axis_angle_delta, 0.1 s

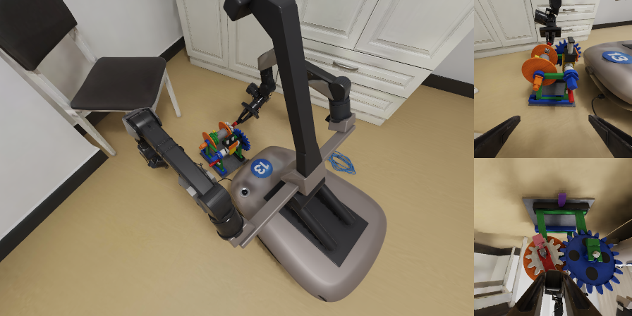R 352 -138 225, 8 90 -42, -100 7 -3, 20. L 340 233 241, -1 -71 -71, -100 2 -1, 95. Camera -182 429 1061, 38 -38 -85, -71 -71 0

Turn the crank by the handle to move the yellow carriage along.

right position: -1.1 0.1 -1.1; rotation: -0.26 0.93 0.26 1.2; gripper: 0.0
left position: 0.0 0.0 0.0
